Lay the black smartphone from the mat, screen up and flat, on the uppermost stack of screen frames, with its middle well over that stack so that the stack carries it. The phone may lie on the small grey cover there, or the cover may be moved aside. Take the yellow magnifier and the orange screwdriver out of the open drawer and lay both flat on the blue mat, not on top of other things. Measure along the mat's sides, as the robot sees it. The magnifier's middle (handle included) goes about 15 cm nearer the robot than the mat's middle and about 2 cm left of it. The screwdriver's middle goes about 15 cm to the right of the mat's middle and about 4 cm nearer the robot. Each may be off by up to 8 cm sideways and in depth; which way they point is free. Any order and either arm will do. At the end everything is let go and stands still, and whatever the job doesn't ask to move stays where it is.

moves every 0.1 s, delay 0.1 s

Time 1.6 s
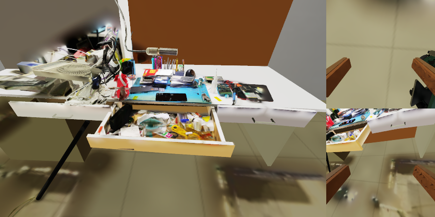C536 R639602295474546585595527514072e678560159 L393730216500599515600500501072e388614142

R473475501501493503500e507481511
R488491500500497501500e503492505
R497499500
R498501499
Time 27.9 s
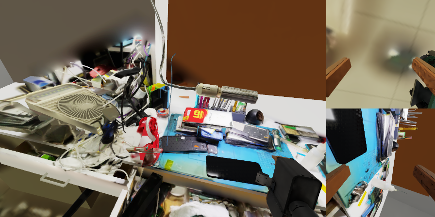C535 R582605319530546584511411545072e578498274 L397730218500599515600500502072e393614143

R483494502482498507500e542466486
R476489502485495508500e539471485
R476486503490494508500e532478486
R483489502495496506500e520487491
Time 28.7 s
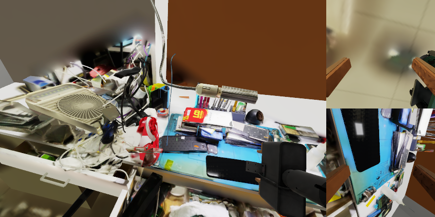C535 R572601320517571569516429569072e597482266 L397730218500599515600500502072e393614143

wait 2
R499501500e500500500
R498506500499499501500e497500500
R496511501496499502500e491499498
R496515502495499502500e486498497
R494516503494498502500e481499496
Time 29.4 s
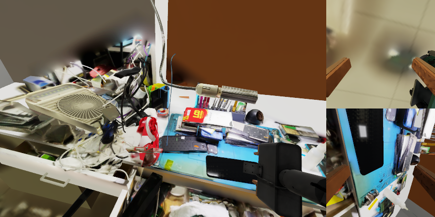C535 R570605320514574566517433572072e595482266 L397730218500599515600500502072e393614143

R494518502492498502500e478499495
R494518503492499502500e476500495
R494517503492499502500e474501494
R494515503492499502500e472501492
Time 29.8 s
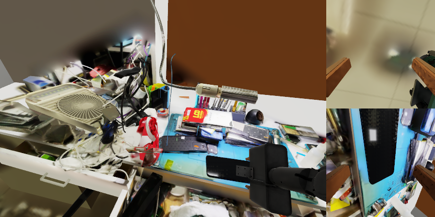C535 R567613320509582556518443580072e586482264 L397730218500599515600500502072e393614143

R496512503491499501500e472501491
R496509502491499501500e473501491
R496505502492499501500e475502490
R497502502492499500500e476502490
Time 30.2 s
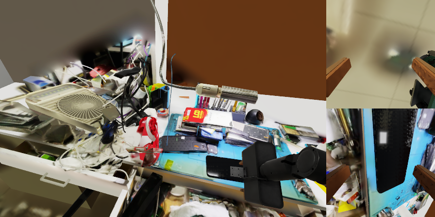C535 R564618321506590544518456588072e575482261 L397730218500599515600500502072e393614143

R498500501493500500500e479502491
R499498501495500499500e482502492
R498498500495500500500e485502493
R499498500496500500500e489502495
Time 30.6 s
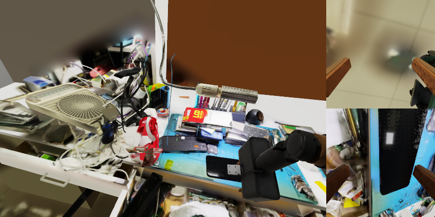C535 R563618320505593536518464592072e567483257 L397730218500599515600500502072e393614144

R500498501e494501497
Re498500499
hold
hold
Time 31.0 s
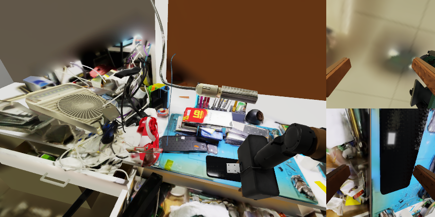C535 R562617320505595532518467593072e564483256 L397730218500599515600500502072e393614144

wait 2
R498500501498500501500e501501502
R492501502494499503500e506503506
R491499503489498505500e512504512
R496497502486498504500e517506515
R505494502486500501500e518506515
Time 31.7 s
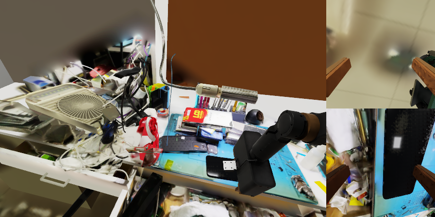C535 R559617320500598520517480597072e567485259 L397730218500599515600500502072e393614144

R511493501488501499500e515506513
R510495501492501499500e510504508
R505498501e504502503
hold
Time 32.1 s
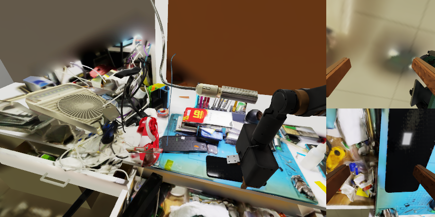C535 R562615320500600505517495598072e572487263 L397730218500599515600500502072e393614144

hold
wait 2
R500504501
R500507503
R501509503
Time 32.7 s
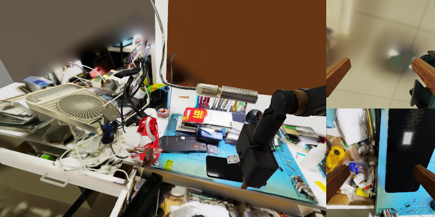C535 R563616321500600505517495598072e572488264 L397730218500599515600500502072e393614144

R501509503
R501509503
R501509503
R501509503
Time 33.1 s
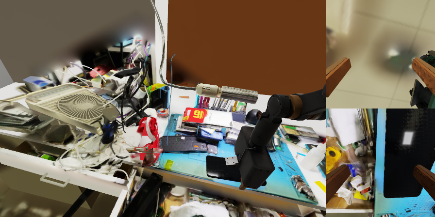C535 R563619322500600505518495598072e573490266 L397730218500599515600500502072e393614144

R501509503
R501509503
R500509503
R500505502
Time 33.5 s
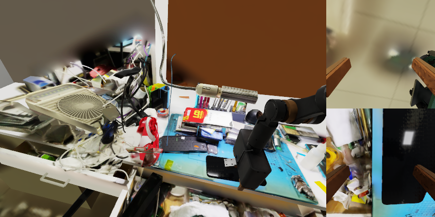C535 R563623323500600505518495598072e573493268 L397730218500599515600500502072e393614144

R501504502
R501506503
R501506502
R500505501
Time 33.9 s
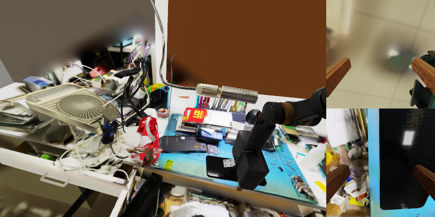C535 R563625324500600505518496598072e573495270 L397730218500599515600500502072e393614144

R500505501
R501505502
R501504501
R500504500
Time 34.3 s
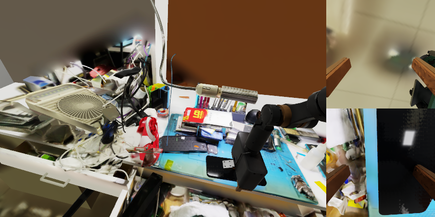C535 R564627325500600505518496598072e573497271 L397730218500599515600500502072e393614144

R500504500
R500504500
R500502500
R500503499
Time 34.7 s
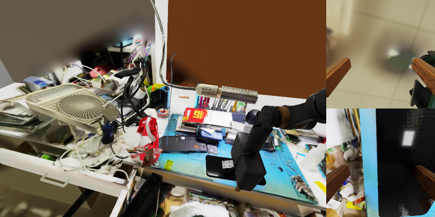C535 R563628325500600505518495598072e573498272 L397730218500599515600500502072e393614144

R500504499
R500500500
hold
hold
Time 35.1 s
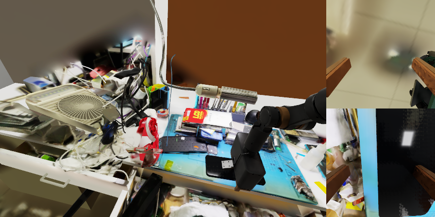C535 R563629326500600505518495598072e573498272 L397730218500599515600500502072e393614144

hold
hold
R500505499508500499500
R501507499515500497500
R499507494515500497500
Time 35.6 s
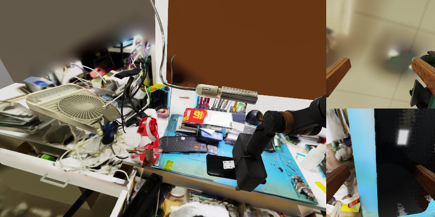C535 R565629327502599515519485597072e573496271 L397730218500599515600500502072e393614144

R499508494515500497500
R499509494515500498500
R498508494515500498500
R498509493515500497500
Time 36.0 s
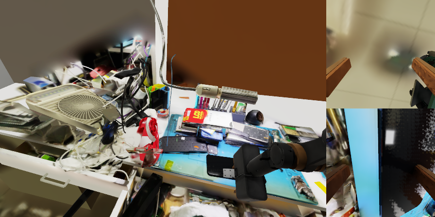C535 R565632327507592539517460590072e570495269 L397730218500599515600500502072e393614144

R498509493515500497500
R498509492515500497500
R498509492515500497500
R497507488508499498500
